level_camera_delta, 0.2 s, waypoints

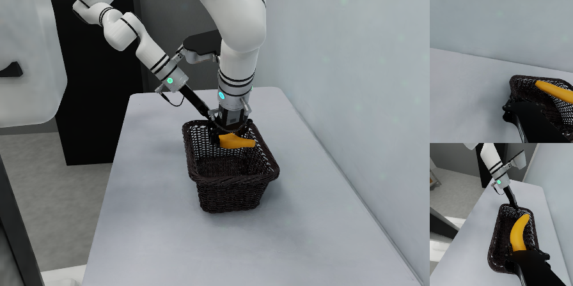R 20 373 699, -6 86 51, 93 -13 33, 41. L -1 439 911, 66 75 -7, 14 -22 -97, 9. Camera 539, -1 48 88, 100 2 0

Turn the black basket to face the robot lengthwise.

R498530514496497499459 L500503499500500500491
